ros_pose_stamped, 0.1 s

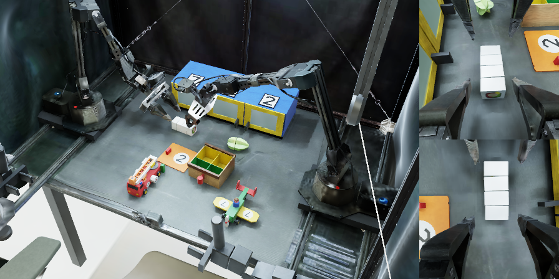R 102 72 70, 6 49 -87, 100 -8 2, 54. L 117 161 57, -9 -88 -47, -99 11 0, 53. Camera -963 -468 1076, 67 30 -68, 41 -91 0
right_pose: {position: {x: 0.1016, y: 0.0721, z: 0.0697}, orientation: {x: -0.711, y: -0.656, z: -0.192, w: 0.164}}
right_gripper: {position: 0.0537}
left_pose: {position: {x: 0.1168, y: 0.1607, z: 0.0567}, orientation: {x: 0.573, y: -0.639, z: 0.344, w: 0.381}}
left_gripper: {position: 0.0529}

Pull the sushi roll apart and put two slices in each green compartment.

right_pose: {position: {x: 0.1054, y: 0.0736, z: 0.0658}, orientation: {x: -0.716, y: -0.650, z: -0.190, w: 0.167}}
right_gripper: {position: 0.0543}
left_pose: {position: {x: 0.1168, y: 0.1607, z: 0.0566}, orientation: {x: 0.573, y: -0.639, z: 0.344, w: 0.381}}
left_gripper: {position: 0.0542}
